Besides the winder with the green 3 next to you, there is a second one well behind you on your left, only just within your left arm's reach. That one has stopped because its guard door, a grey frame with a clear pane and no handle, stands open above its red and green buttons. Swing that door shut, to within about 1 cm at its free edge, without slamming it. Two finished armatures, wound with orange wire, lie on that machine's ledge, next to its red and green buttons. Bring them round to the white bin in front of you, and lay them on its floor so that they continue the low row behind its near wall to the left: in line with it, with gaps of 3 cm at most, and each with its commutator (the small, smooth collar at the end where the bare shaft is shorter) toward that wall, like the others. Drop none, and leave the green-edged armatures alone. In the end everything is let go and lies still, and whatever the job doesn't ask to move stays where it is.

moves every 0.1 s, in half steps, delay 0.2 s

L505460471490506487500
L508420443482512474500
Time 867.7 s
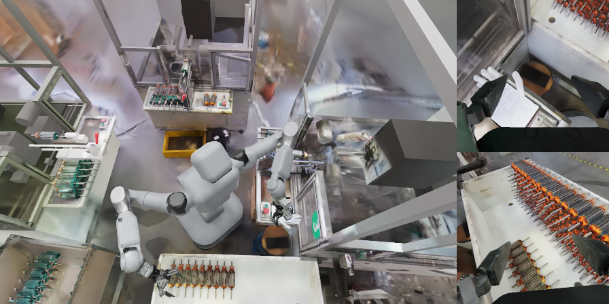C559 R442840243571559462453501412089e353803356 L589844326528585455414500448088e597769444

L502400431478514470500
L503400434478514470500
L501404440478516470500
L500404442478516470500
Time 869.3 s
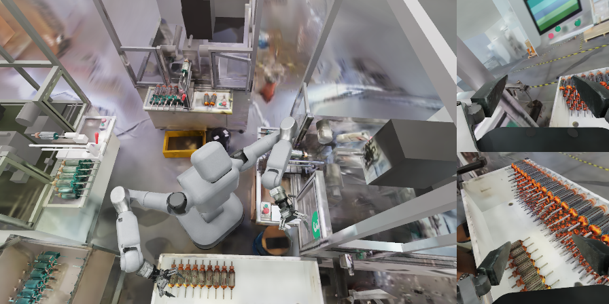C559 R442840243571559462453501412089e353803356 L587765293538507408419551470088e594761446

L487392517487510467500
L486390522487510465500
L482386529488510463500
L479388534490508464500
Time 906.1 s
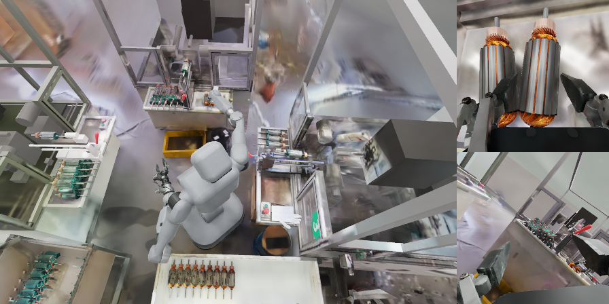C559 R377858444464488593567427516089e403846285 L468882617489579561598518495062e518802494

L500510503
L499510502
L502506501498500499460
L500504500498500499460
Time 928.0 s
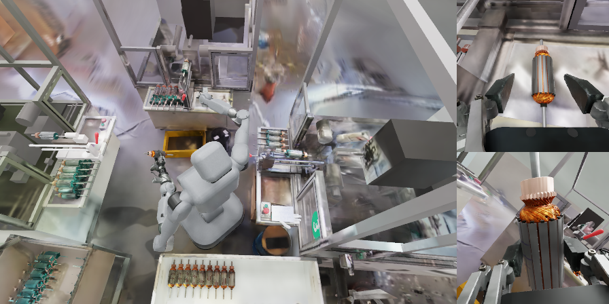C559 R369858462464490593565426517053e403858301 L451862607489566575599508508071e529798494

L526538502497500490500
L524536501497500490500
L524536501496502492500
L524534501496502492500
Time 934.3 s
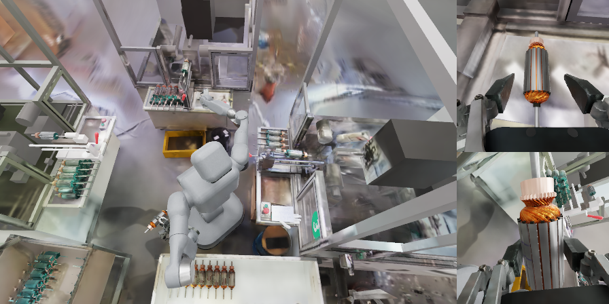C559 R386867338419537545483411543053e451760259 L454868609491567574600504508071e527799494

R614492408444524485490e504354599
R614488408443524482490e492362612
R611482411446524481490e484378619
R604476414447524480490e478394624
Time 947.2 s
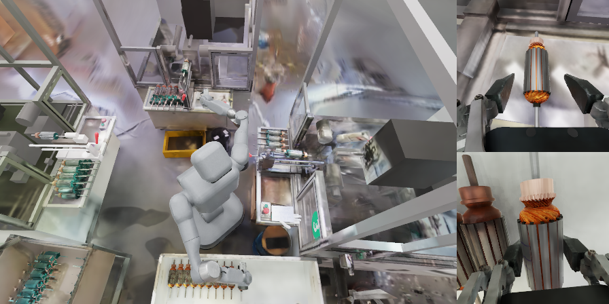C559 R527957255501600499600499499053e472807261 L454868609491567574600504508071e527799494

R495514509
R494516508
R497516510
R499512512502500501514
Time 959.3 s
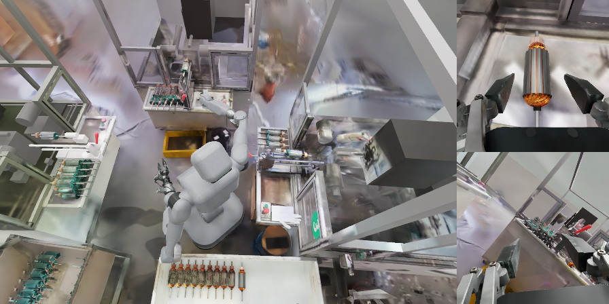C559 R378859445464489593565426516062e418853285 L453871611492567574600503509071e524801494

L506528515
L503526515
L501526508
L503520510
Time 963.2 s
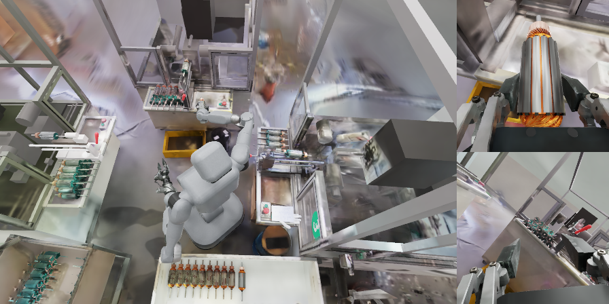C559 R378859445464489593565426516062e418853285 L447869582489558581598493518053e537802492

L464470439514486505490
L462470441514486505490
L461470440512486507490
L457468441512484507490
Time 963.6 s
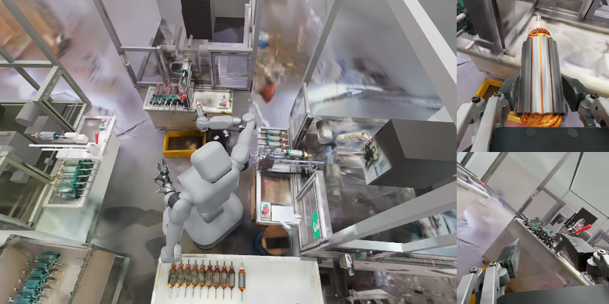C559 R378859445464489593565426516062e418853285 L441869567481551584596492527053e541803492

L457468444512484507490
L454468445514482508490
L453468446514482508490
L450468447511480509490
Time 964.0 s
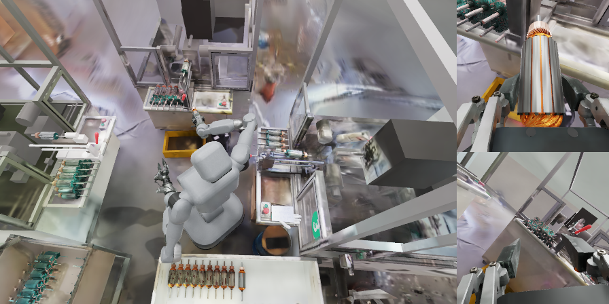C559 R378859445464489593565426516062e418853285 L435868555471547584593493536053e542803491

L447466447511480509490
L445464447510478510490
L445464447510478510490
L443462446510476510490
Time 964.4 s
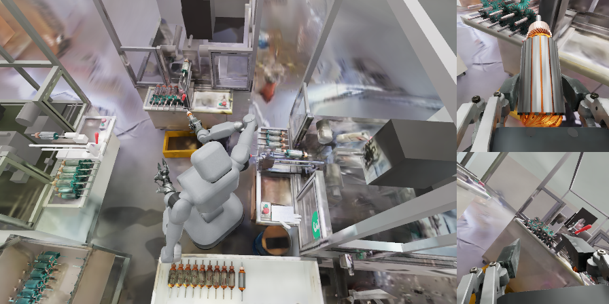C559 R378859445464489593565426516062e418853285 L427867543459541581587493548053e542804491

L443462449509476512490
L441462449509476512490
L444460452509476512490
L442460450507474513490e504508498
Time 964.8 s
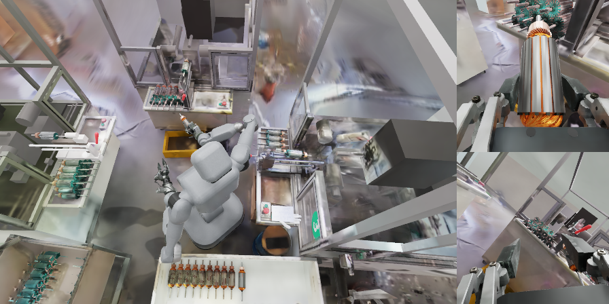C559 R378859445464489593565426516062e418853285 L417865531444537574578494562053e542805491

L439458448509472515490e504508498
L444456452509474515490
L444454455506474515490
L443458449505470514490
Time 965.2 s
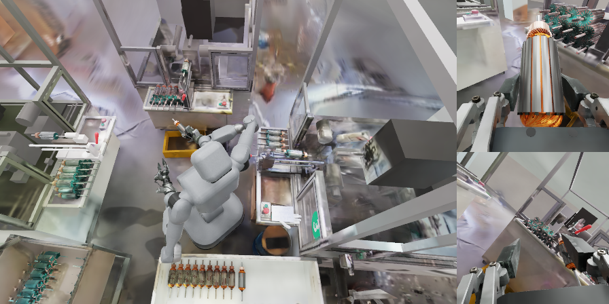C559 R378859445464489593565426516062e418853285 L407864520429531563565495576053e543807490

L443456449507470513490
L447454454509472515490
L445452453508472516490
L446454446506470515490
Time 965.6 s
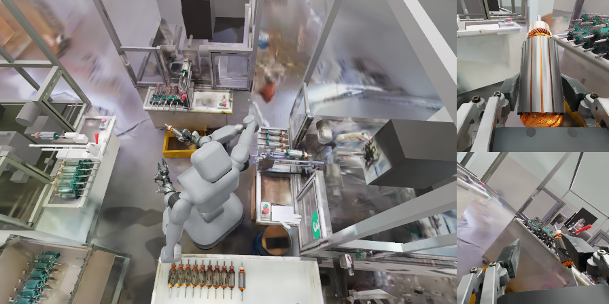C559 R378859445464489593565426516062e418853285 L398863508416527547548497588053e543807490

L446454446506470515490
L447454447506470515490
L447452447508468516490
L450454444508468516490
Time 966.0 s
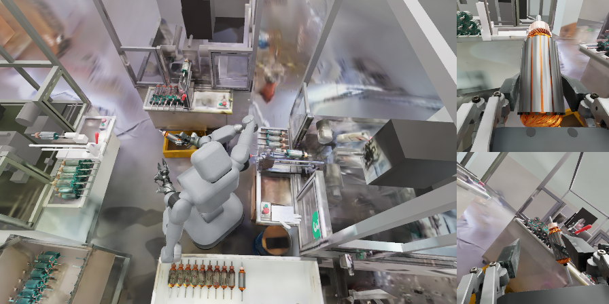C559 R378859445464489593565426516062e418853285 L390861496406522528528497596053e541807491

L450456444506470515490
L451458442505470516490
L451458442507468518490
L455464443507470518490
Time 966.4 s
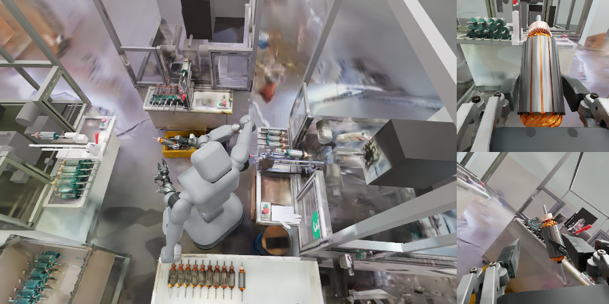C559 R378859445464489593565426516062e418853285 L382860482401516506505496600053e536808491

L460472444505470516490
L472470468503482512490
L475472473501486511490
L475472470502484514490
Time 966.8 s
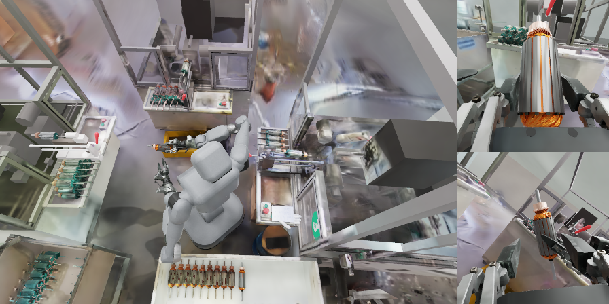C559 R378859445464489593565426516062e418853285 L376860470402510484484493598053e529810492

L472472461502482514490e475524496
L478470476501490511490e486520495
L480466490500494510490
L479464489500494510490
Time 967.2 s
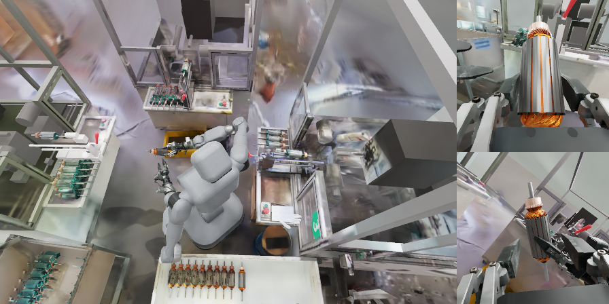C559 R378859445464489593565426516062e418853285 L373862463404507473473491596053e525813491

L479464481500492513490
L482462484500494513490
L485464491500496510490
L485462493500496510490e499516494
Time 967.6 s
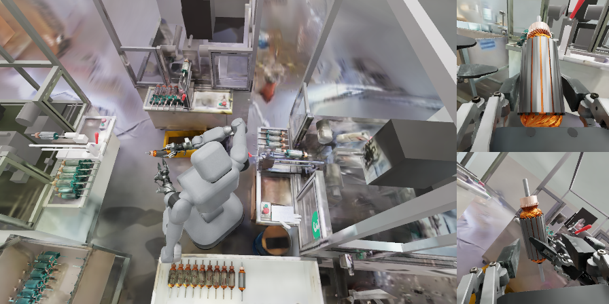C559 R378859445464489593565426516062e418853285 L372863460405506469469490594053e523816491

L485460491500496510490e498520493
L483462492497496510490
L483462492500496510490
L484460495500498510490
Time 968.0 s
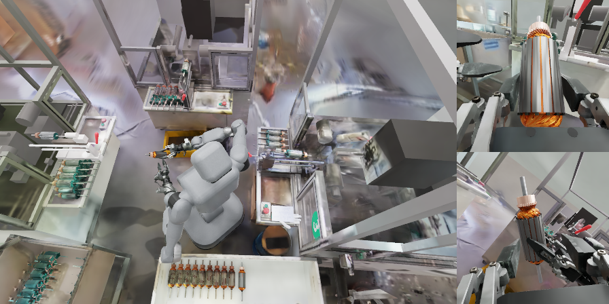C559 R378859445464489593565426516062e418853285 L371864458406505466466490593053e523818490

L487458497500498510490
L487458500498500509490
L487458500498500509490
L487458500498500509490
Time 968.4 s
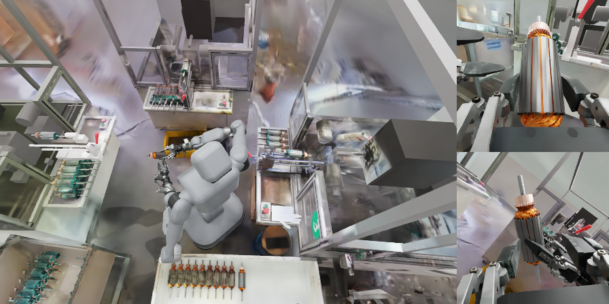C559 R378859445464489593565426516062e418853285 L371864457407505465464489593053e522819490

L488458499500500510490
L490466500500500507490
L494480498
L497490498
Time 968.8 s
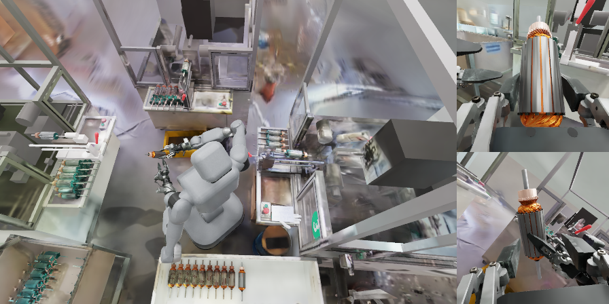C559 R378859445464489593565426516062e418853285 L370861457406502465465489593053e521819490

L498496499
Le502508497
Le502508497
hold
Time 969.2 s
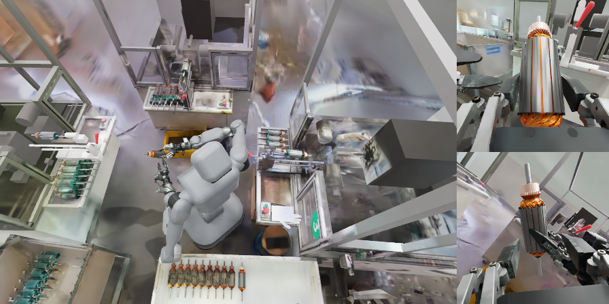C559 R378859445464489593565426516062e418853285 L369859457407501464465489593053e521819490

L503506500
L503506500
R493498510500500500512 L502506501
R485496519500502500512
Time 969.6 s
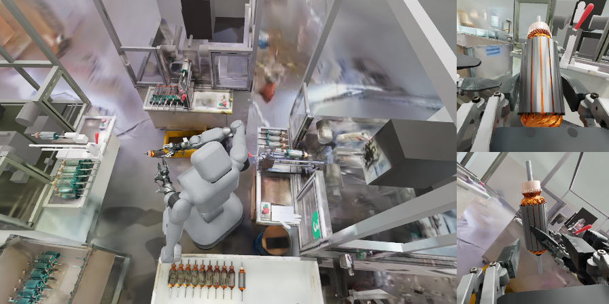C559 R378859445464489593565426516062e417853285 L369859457407501465465489593053e521819490

R485496519500500500509
R485494519
R485496523
R483494525
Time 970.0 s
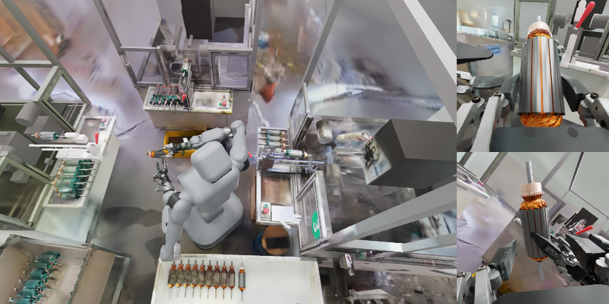C559 R376858448464489593565426516074e416855288 L369859457407501464465489593053e521820489

R485496523
R491496515
R492498514
R492498517
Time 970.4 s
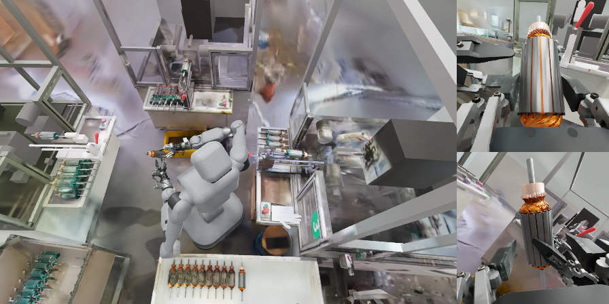C559 R373857452464489593566426516074e414858292 L369859457406501465465489593053e522820489

R491498518
R492496517
R493498515
R494498511
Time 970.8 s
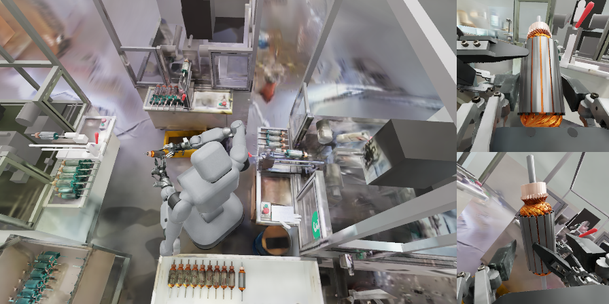C559 R371857455464489593565426516074e414859295 L369859457406501465465489593053e522820489

R495500509
R494500511
R496500512
R497498510
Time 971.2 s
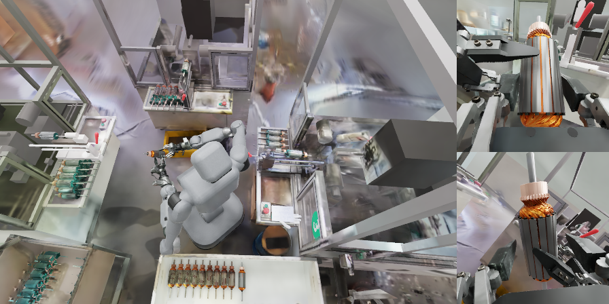C559 R370857457464489593565426516074e413860297 L369859457406501465465489593053e522820489

R497498510
R495498509
R495500509
R495500509
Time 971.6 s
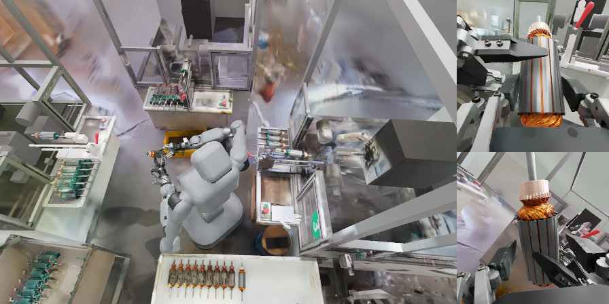C559 R370856459464489593565426516074e412861299 L369859457406501465465489593053e522820489

R497500510
R497498510
R497498510
R495498509
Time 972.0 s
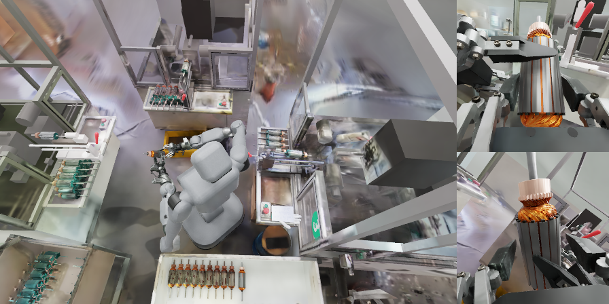C559 R369856461464489593565426516074e412862301 L369859457406501465465489593053e522820489

R497500508
R498500503499502502460
R499500502499502502460
R498500499500500500460
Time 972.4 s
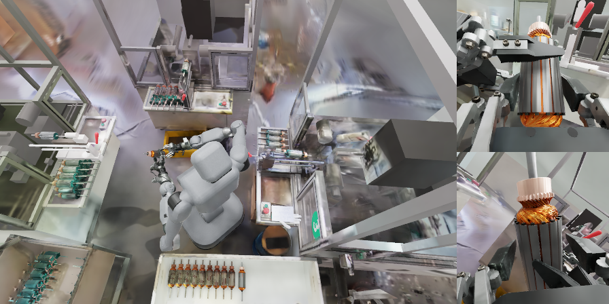C559 R368856463465489593565426516069e412863302 L369859457406501465465489593053e522820489

R500496500502500501460
R500496500502500501460
R500496500500500500460
hold
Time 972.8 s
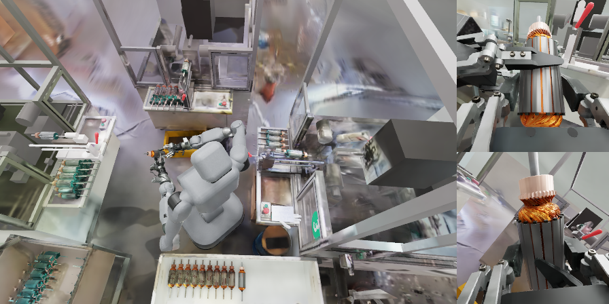C559 R368857463465489593566426516053e411862302 L369859457406501465465489593053e522820489

hold
hold
hold
L501500498500500500514
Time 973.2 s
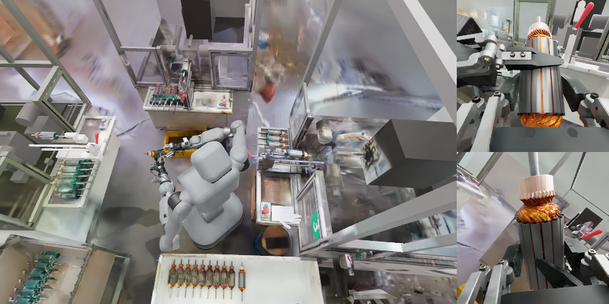C559 R368857463465489593566426516053e411862302 L369859457406501465465489593053e522820489

L501500498500500500514
L500502500500500500512
R500492500 L504514495501498498505
R500492500 L505512494
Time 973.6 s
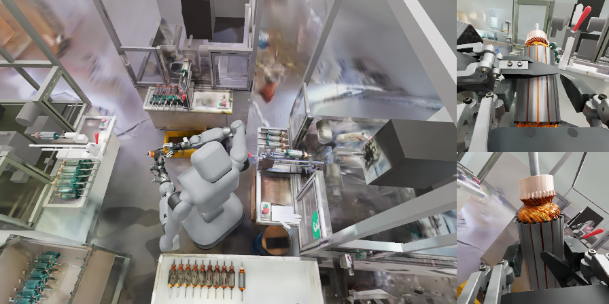C559 R368858463465490593565426517053e411862302 L369857458406500465466488593062e522820489

R498492499 L504512495
R500492500 L504512495
R500492500 L519512505
R500492500 L535512514
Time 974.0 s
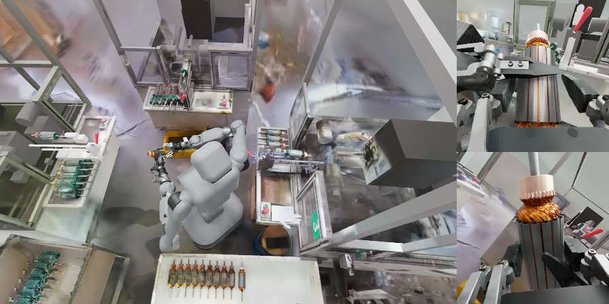C559 R368858463465490593565426517053e411862302 L369857457407499464465488593065e522819490

R500494500 L553514526
R500494500 L562512528
R500496500 L541510519e543506493
R499496502 L535508517e540510490
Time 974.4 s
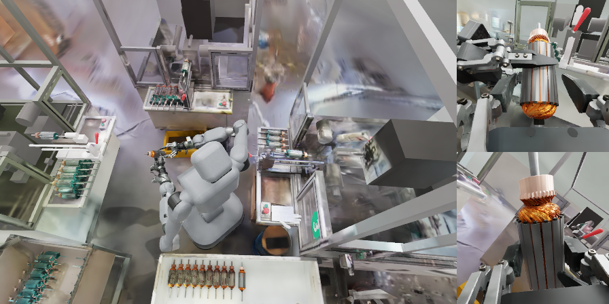C559 R368857463465490593565426517053e411862302 L376858459407499464464488593065e527819490

L537502518
L539506525
L525504514
L521504511
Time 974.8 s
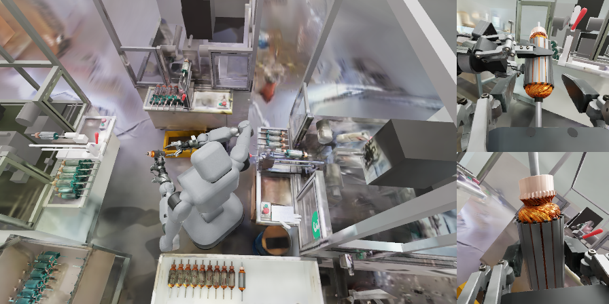C559 R368857463465490593565426517053e411862302 L384859462407500464464488593065e535819488

L521506511e525508491
L520506513e526510490
L516506512
L514504511
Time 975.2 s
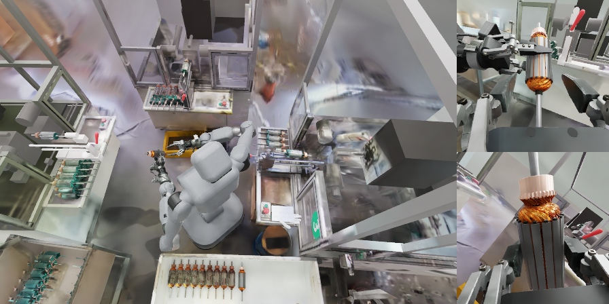C559 R368857463465490593565426516053e411862302 L388859464407500464464488592065e539819488

L513504510
L513504510
L513504510
L511504511e517510491
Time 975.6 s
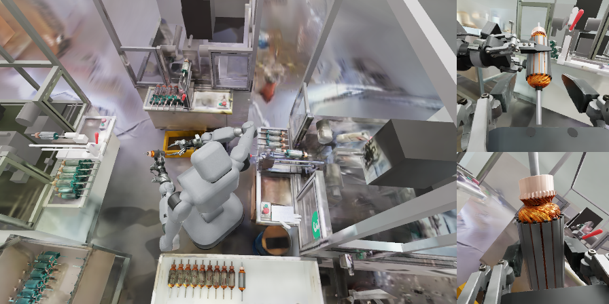C559 R368857463465490593565426516053e411862302 L391859465407500464464488593065e542819487

L508504509e515514491
L504506508
L504506505
L504506505
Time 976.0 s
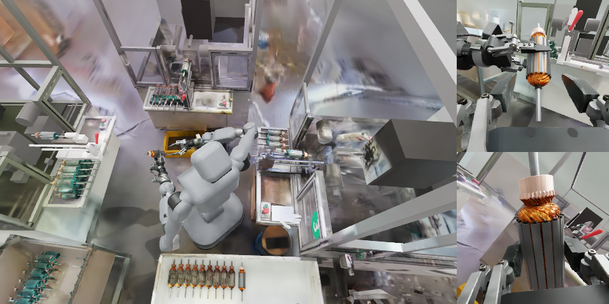C559 R368857463465490593565426516053e411862302 L392859465407499464464488593065e544820486

L502504507
L502506507
L501504506
L502504504
L502502504
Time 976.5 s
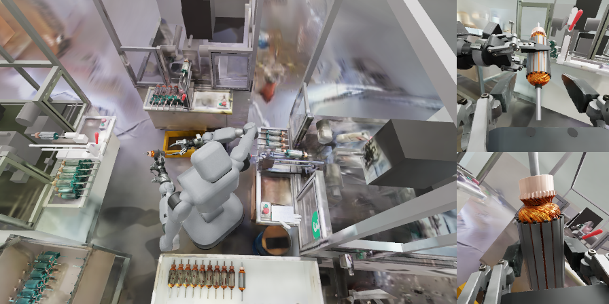C559 R368857463465490593565426516053e411862302 L392859465407500464464488593065e544821486

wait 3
R502500494501500498490e504498495
R507502480505502494490e511494483
R518504461510502487490e522488464
R521506440511502483490e531478446
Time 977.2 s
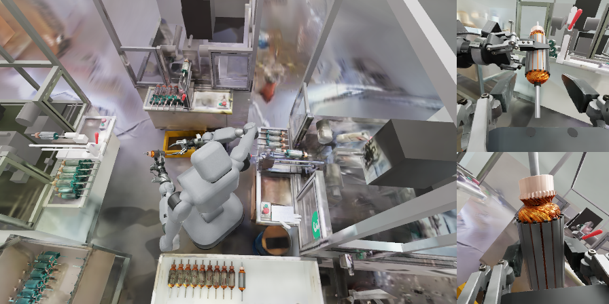C559 R368856462465489593565425515053e412862301 L392860466407500464465488593065e544821486

R524506420514502478490e538468431
R523498401518500476490e542456419
R519492386520498475490e547444413
R516484374522494474490e548430408
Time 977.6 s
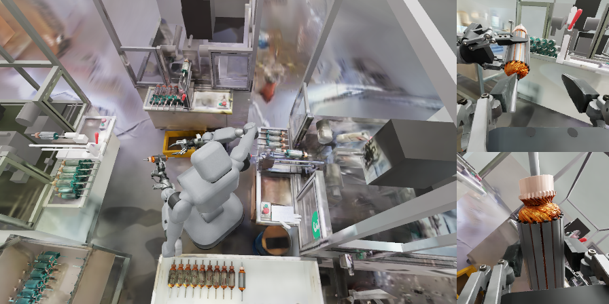C559 R372855450464483592554416506053e418857291 L392860466407500464465488593065e544821486

R509476363522490474490e546418407
R507470356521488476490e544404410
R502462353521486479490e537392415
R498458355519482482490e530384425
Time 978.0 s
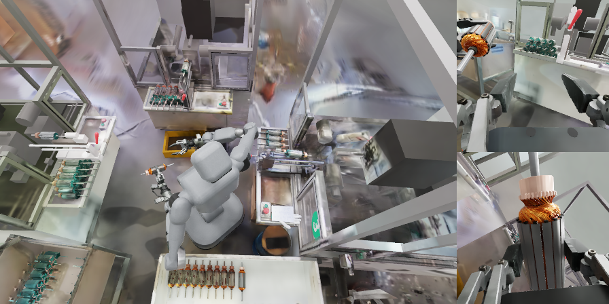C559 R373849424455474585537408492053e427844274 L392860466407500464465488593065e544821486

R496456358515480484490e521378433
R498456368514480485490e513376444
R497454379510480490490e505380458
R499458393506482492490e497384468
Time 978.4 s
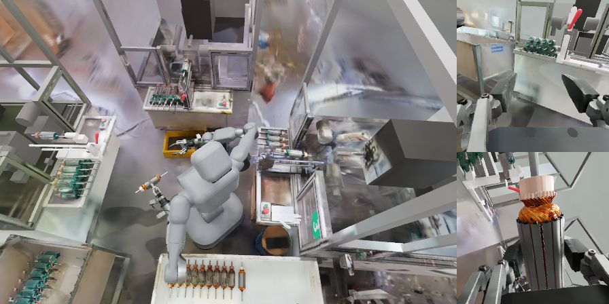C559 R369837390436468570527406481053e433820259 L392860466407500464465488593065e544821486

R499462406503482492490e493392477
R503466421502484494490e488402486
R503470437499488494490e485416491
R504476452497492498490e485430496
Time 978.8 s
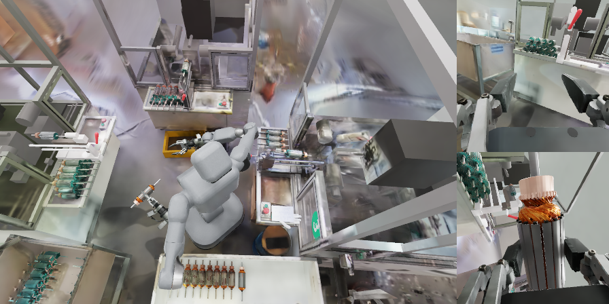C559 R367829371425468558525405481053e433802254 L392860466407500464465488593065e544821486

R504482468498494499490e486450499
R505492484e490472500
R506498495e494486501
R506502499
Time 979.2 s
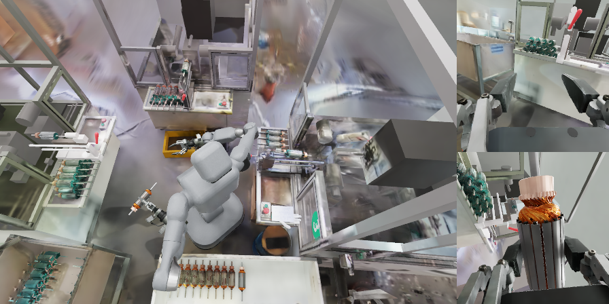C559 R366825362420470552525405483053e431790253 L392860466407500464465488593065e544821486

R506502502
R506502502
R506502502
R506502502
R504502501
hold
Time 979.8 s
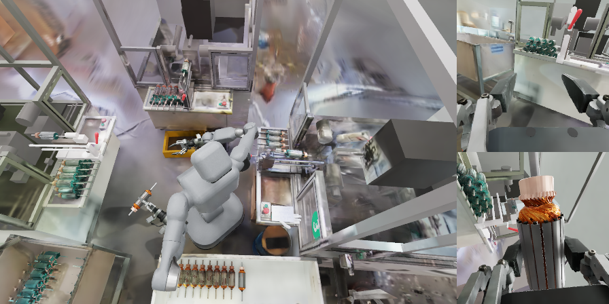C559 R367824361420470552525405483053e430789253 L392860466407500464465488593065e544821486

hold
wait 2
R503504500497500500490e503496500
R510516493491500498490e513484500
R522534484483500492490e526464500
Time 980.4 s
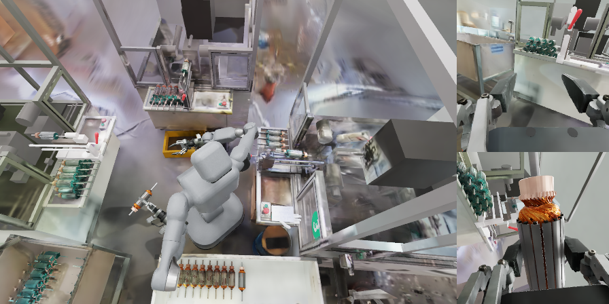C559 R367824361421470553525405483053e431788253 L392860466407500464465488593065e544821486

R532554474473498486490e538444499
R545564464465500486490e546426505
R557570455459500484490e551408512
R567578443452500481490e553392523
